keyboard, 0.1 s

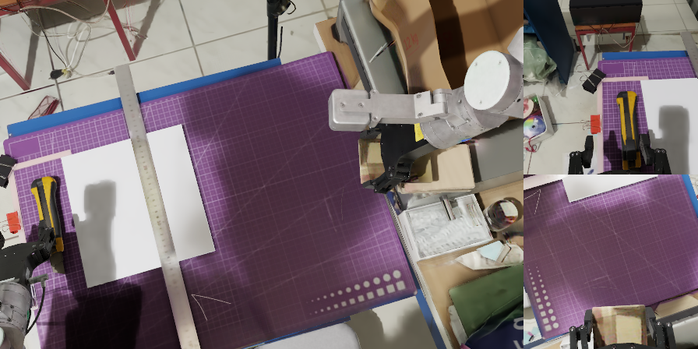R 155 777 271, -42 91 1, -1 -2 100, 65. L -362 871 180, -21 64 74, 96 1 27, 58. Camera 961, 0 95 30, 100 0 0

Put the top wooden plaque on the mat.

R> a8 s4 x12
